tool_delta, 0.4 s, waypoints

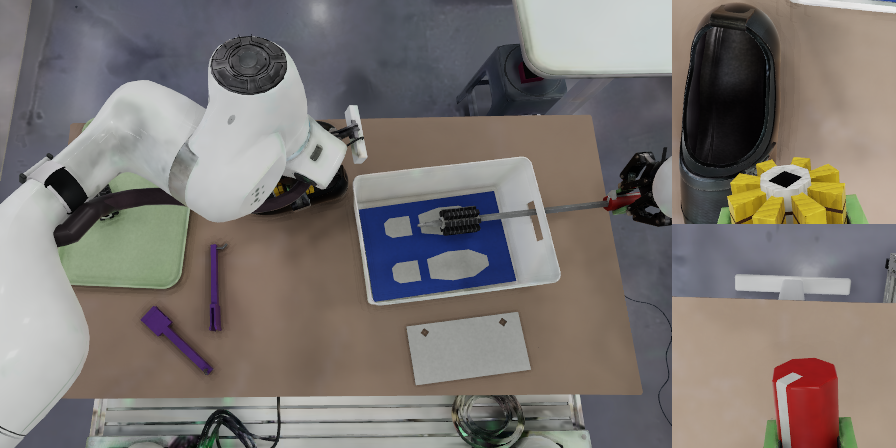R 546 746 223, -4 100 0, 12 0 -99, 29. L -70 664 228, 1 100 1, 32 0 -95, 49. Camera 847, 0 97 23, 100 0 0

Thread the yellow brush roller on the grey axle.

R500500500500500500471 L540528500500500506460
